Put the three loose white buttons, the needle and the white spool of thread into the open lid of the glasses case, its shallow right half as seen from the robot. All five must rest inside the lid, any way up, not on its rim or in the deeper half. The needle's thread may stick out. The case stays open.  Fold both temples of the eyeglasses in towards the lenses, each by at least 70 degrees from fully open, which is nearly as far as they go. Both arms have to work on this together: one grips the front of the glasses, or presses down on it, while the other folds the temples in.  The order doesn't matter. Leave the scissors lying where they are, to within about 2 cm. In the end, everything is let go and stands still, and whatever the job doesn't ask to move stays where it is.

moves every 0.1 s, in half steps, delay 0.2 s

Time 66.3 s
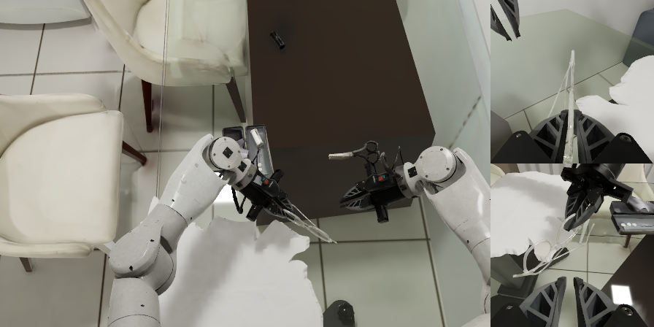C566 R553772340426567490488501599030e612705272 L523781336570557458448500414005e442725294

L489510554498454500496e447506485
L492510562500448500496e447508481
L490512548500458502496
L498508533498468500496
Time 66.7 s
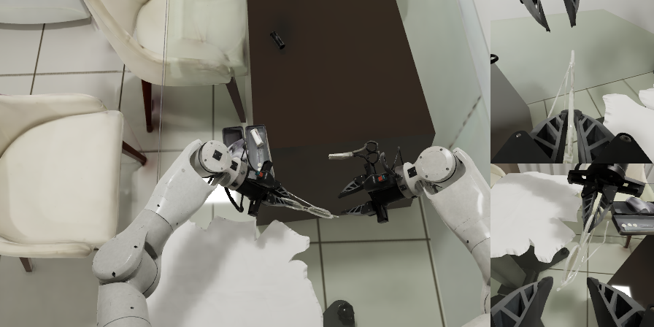C566 R553772339426567490488501599039e612705272 L521783349580558484480501402005e434727292

L500518516498484498496
L501530504500496498496
L500528500
Re501488504 L498522498
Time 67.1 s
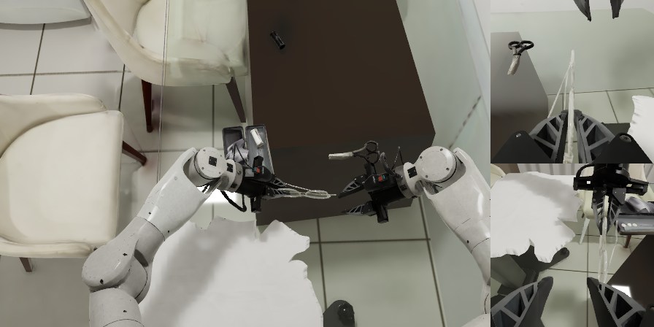C566 R553772340426567490488501599039e612704272 L522785354582557495494500400005e431729289

Re501488504 L498512498
L498508498
L498506500
L498506498
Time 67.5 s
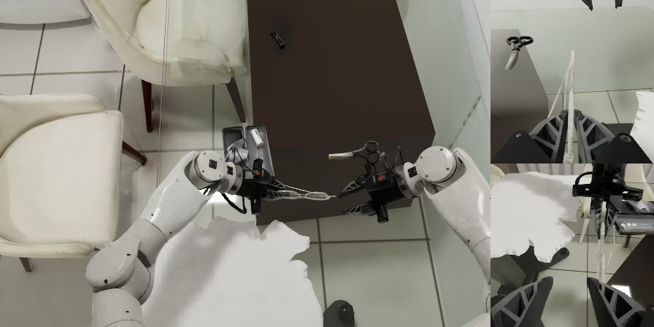C566 R553771340426567490488501599039e612703272 L521788354582557495494500400005e432730289

L500504498
L500504498
hold
hold
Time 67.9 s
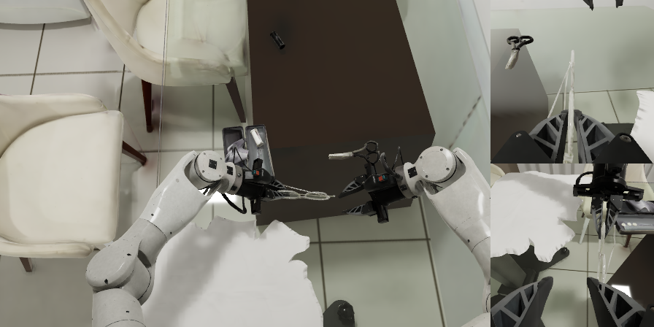C566 R553772340426567490488502599039e612703272 L521788354582557495494500400005e432730289

hold
hold
hold
L500500500500500500514
L500500500500500500514
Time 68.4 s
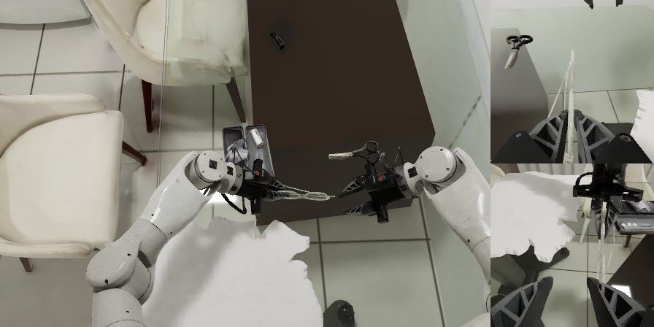C566 R553772340426567490488502599039e612703272 L521788354582557495494500400005e432730289

L500500500500500500510
hold
hold
hold
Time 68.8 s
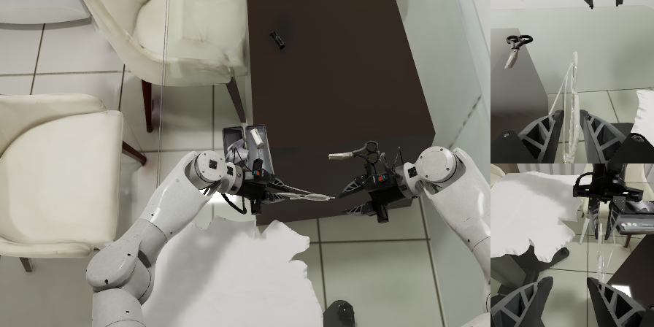C566 R553772340426567490488502599039e612703272 L521788354582557495494500400017e431730289

hold
L490494501
L482486501
L464470503
L456456504
L452448507500498500523
